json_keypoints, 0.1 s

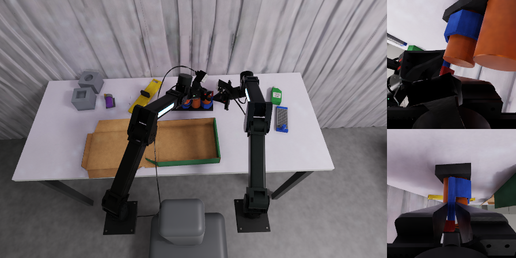R 561 -147 72, 17 83 -53, -98 19 -2, 11. L 572 -120 108, 44 -77 -47, 74 60 -29, 0. Camera -159 -43 1004, 50 1 -87, -1 -100 -2
{"right": {"points": [540.6, -246.4, 136.1, 576.3, -149.9, 72.4, 545.6, -144.0, 71.8]}, "left": {"points": [519.3, -27.9, 164.8, 579.2, -113.9, 105.5, 564.3, -126.0, 111.3]}}

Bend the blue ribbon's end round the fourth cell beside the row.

{"right": {"points": [538.8, -244.8, 128.0, 566.9, -147.9, 62.3, 547.3, -144.2, 62.3]}, "left": {"points": [516.9, -20.3, 165.3, 575.5, -107.1, 106.0, 560.5, -119.0, 111.9]}}
